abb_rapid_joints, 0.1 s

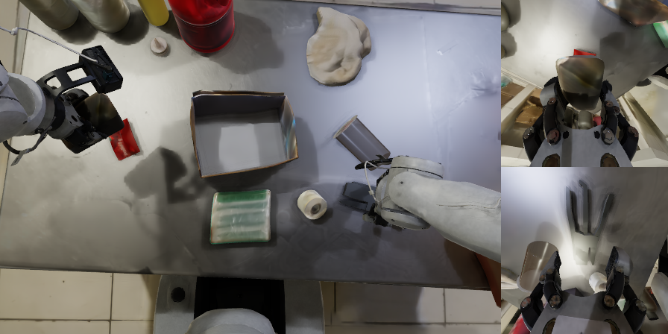R joints -146 41 121 -117 166 11 -59, 307 -301 63, -4 -19 -98, -98 22 -1, 87. L joints 121 67 -96 -99 -27 -29 -26, 433 282 203, 10 -14 -99, -80 -60 0, 59. Camera 299 2 861, 9 -2 -100, 2 -100 2
T_ROB_R: MoveAbsJ [-145.6,40.8,120.9,-117.0,165.7,11.5,-58.9], vmax, fine, tool0;
T_ROB_R: g_MoveTo 87.1;
T_ROB_L: MoveAbsJ [120.8,67.2,-95.7,-99.2,-27.2,-29.0,-25.6], vmax, fine, tool0;
T_ROB_L: g_MoveTo 58.8;

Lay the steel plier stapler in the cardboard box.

T_ROB_R: MoveAbsJ [-149.1,41.8,121.2,-114.8,166.3,8.3,-57.4], vmax, fine, tool0;
T_ROB_R: g_MoveTo 87.2;
T_ROB_L: g_MoveTo 18.0;
